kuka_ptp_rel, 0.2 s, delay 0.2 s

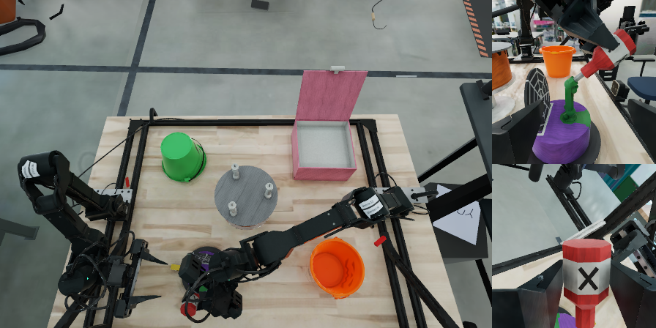R joints 22 135 115 -7 -11 -42, -273 153 188, -49 75 -45, 51 66 54, 36. L joints -78 86 16 53 -72 -16, -220 246 157, -10 -99 -9, -99 10 0, 74. Camera -254 5 919, 44 1 -90, -1 -100 -2

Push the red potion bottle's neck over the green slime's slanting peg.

R: PTP_REL {A1 -0.22, A2 -0.15, A3 -0.82, A4 0.63, A5 -0.19, A6 -0.10}
R: GRIP(0.0)
L: GRIP(74.6)
